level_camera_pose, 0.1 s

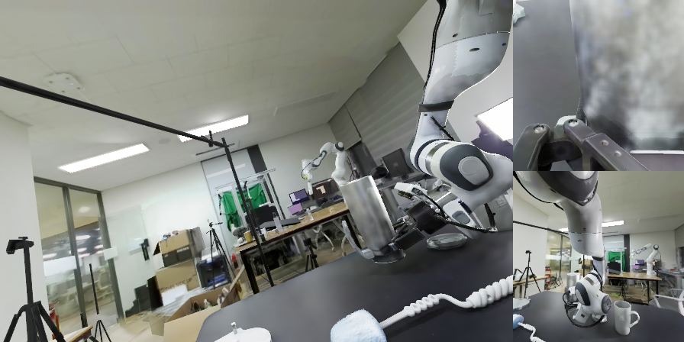R 305 197 616, -85 32 43, 44 -2 90, 80. Camera 263, 8 -21 97, 94 34 0
R576549404415532543544498590080

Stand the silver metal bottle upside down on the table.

R576554404416534542545500590039
